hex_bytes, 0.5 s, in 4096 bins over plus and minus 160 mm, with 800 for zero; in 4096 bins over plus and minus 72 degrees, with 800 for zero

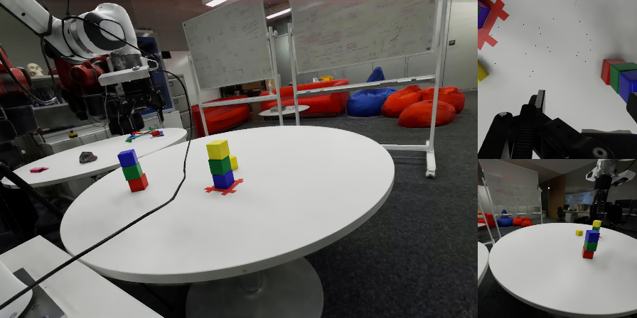R -321 94 759, -1 100 1, -100 0 -8, 87. Camera 319, -6 32 94, 98 17 0

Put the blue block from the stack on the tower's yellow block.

63CBF899B7FD8037B3010
